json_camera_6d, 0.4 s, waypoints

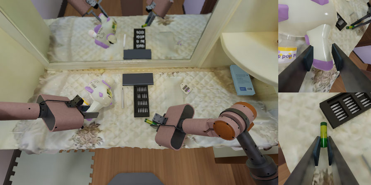R 63 125 578, -43 16 89, 47 -80 37, 13. L -172 71 537, 58 12 81, 68 48 -55, 33. Camera 591, -1 -43 -90
{"right": {"position": [0.063, 0.125, 0.578], "rotation": [-0.771, -0.575, -0.274, 0.466, -0.802, 0.374], "gripper": 0.013}, "left": {"position": [-0.172, 0.071, 0.537], "rotation": [0.453, -0.869, -0.199, 0.680, 0.481, -0.553], "gripper": 0.033}}

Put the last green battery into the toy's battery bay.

{"right": {"position": [0.062, 0.108, 0.542], "rotation": [-0.772, -0.578, -0.266, 0.470, -0.800, 0.374], "gripper": 0.000}, "left": {"position": [-0.173, 0.071, 0.536], "rotation": [0.451, -0.869, -0.203, 0.682, 0.482, -0.550], "gripper": 0.022}}
